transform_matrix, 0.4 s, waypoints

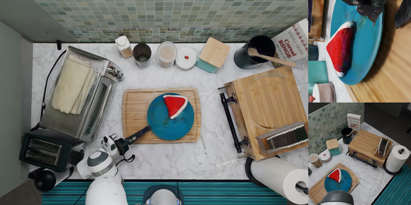R 400 82 45, 47 -73 -50, -26 43 -87, 28. Camera 496 34 1071, 4 1 -100, 0 -100 -1
matrix: -0.843 -0.264 0.470 0.400 -0.539 0.426 -0.727 0.082 -0.008 -0.865 -0.501 0.045; gripper: 0.028

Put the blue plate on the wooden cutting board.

matrix: -0.850 -0.262 0.457 0.381 -0.527 0.425 -0.736 0.103 -0.002 -0.866 -0.500 0.141; gripper: 0.070
